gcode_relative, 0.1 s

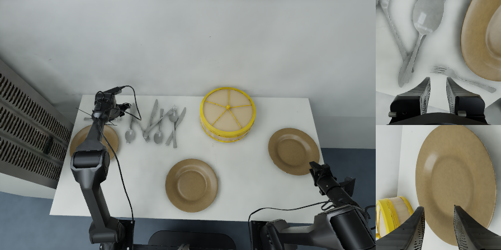R 247 -488 102, 81 10 -57, -54 -23 -81, 28. L 492 355 81, 21 15 -97, -47 88 3, 24. Camera 12 -1 990, 43 2 -90, 1 -100 -2

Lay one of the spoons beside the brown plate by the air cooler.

T1 G91 G1 X0.0 Y0.0 Z0.0 A0.0 B0.0 C0.0 S28.3
T2 G91 G1 X-2.6 Y-6.1 Z1.2 A-0.5 B0.7 C-3.9 S24.9
